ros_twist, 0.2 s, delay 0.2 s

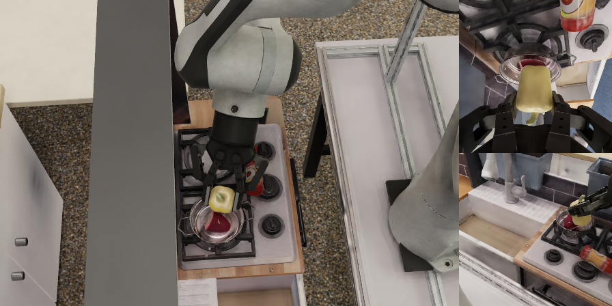R 366 -50 103, 21 68 -70, -95 30 0, 40. Camera 385 378 1049, -3 -48 -88, -100 7 0

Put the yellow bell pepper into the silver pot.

twist: {linear: {x: 0.005, y: 0.004, z: -0.019}, angular: {x: 0.00, y: 0.00, z: 0.00}}
gripper: {position: 0.000}
